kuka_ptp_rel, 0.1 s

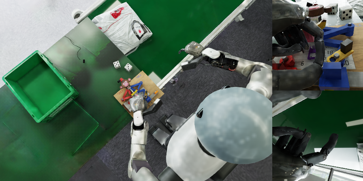R joints 1 -48 16 -110 34 15 20, 348 -342 128, 17 17 -97, 98 -1 17, 61, tips 96 87 104, 39 165 136, 15 103 70, -4 109 76, -20 105 68. L joints -18 9 -51 -80 -53 -8 13, 322 24 50, 3 -38 -93, -92 34 -17, 0, tips 88 -116 93, 39 -123 124, 15 -102 70, -3 -112 70, -17 -107 70. Camera 246 168 1236, 14 -12 -98, -68 -73 -1

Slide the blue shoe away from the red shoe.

R: GRIP(59.3)
L: PTP_REL {A1 -0.22, A2 -0.84, A3 -0.23, A4 0.58, A5 -0.25, A6 0.06, A7 0.30}
